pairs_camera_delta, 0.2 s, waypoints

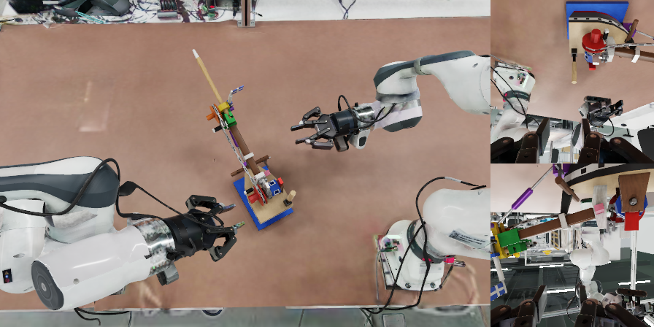R 155 -86 864, -97 24 -8, 25 91 -32, 38. L -24 114 628, 67 -11 73, -48 -82 32, 37. Camera 1042, -1 -34 -94

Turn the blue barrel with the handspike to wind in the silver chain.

R: position x=+0 y=-15 z=-1 rotation rx=-0.5 ry=+2.1 rz=+1.3 grip=-1 | L: position x=+0 y=+0 z=+0 grip=-1
